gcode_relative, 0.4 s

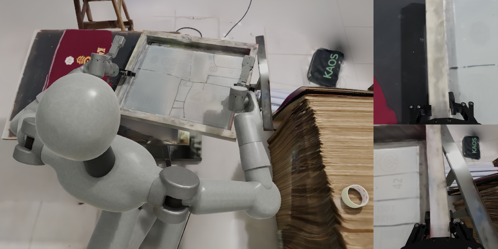R 579 -303 163, 71 -5 -70, 7 -99 15, 28. L 494 237 85, 49 -8 -87, 8 -99 14, 28. Camera -110 -293 1227, 37 14 -92, 36 -93 0

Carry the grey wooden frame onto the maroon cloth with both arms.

T1 G91 G1 X5.8 Y95.5 Z-16.5 A1.6 B0.5 C2.6 S0.0
T2 G91 G1 X-20.0 Y92.7 Z-1.5 A1.7 B0.3 C3.1 S0.0
